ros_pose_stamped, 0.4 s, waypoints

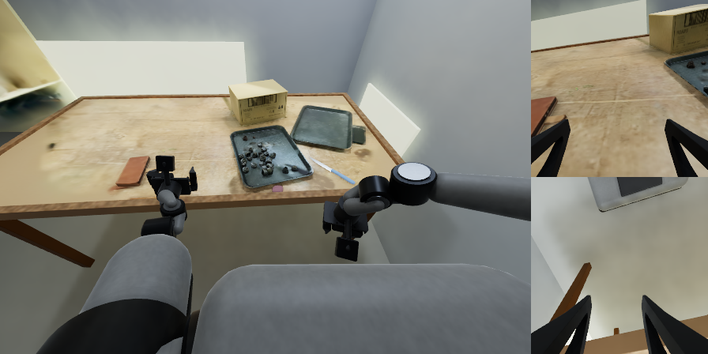R 302 -140 74, 0 -1 -100, 28 96 -1, 46. L 502 355 131, 98 15 -12, 13 -98 -15, 89. Base. Camera 64 62 550, 69 0 -72, 0 -100 0
right_pose: {position: {x: 0.3019, y: -0.1399, z: 0.0742}, orientation: {x: -0.139, y: -0.990, z: 0.005, w: 0.001}}
right_gripper: {position: 0.0461}
left_pose: {position: {x: 0.5022, y: 0.3554, z: 0.1306}, orientation: {x: -0.749, y: 0.002, z: -0.655, w: 0.100}}
left_gripper: {position: 0.0892}
base: {forward: 0.0000, left: 0.0000, turn_left: 0.000}

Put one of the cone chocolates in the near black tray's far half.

right_gripper: {position: 0.0465}
left_pose: {position: {x: 0.5022, y: 0.3554, z: 0.1307}, orientation: {x: -0.748, y: 0.002, z: -0.656, w: 0.100}}
base: {forward: 0.0191, left: 0.0039, turn_left: 0.000}
